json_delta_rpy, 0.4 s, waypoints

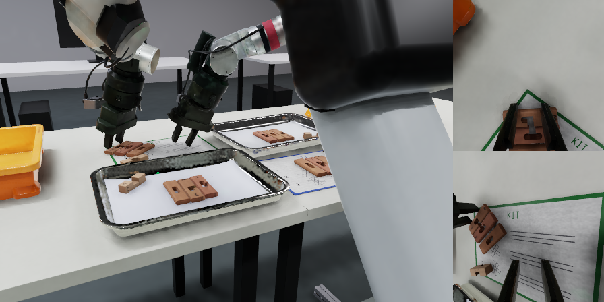R 407 103 28, 26 37 -89, 4 -93 -37, 29. L 483 271 21, 24 22 -94, 68 -73 0, 33. Camera -432 377 323, 84 -41 -35, -43 -90 1

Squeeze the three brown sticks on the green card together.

{"right": {"position": {"x": -0.2, "y": -0.1, "z": -0.2}, "rotation": {"roll": -0.1, "pitch": 0.1, "yaw": 0.1}, "grip": 0.43}, "left": {"position": {"x": -3.6, "y": -3.4, "z": -0.2}, "rotation": {"roll": -0.1, "pitch": 0.4, "yaw": 0.0}, "grip": 0.52}}
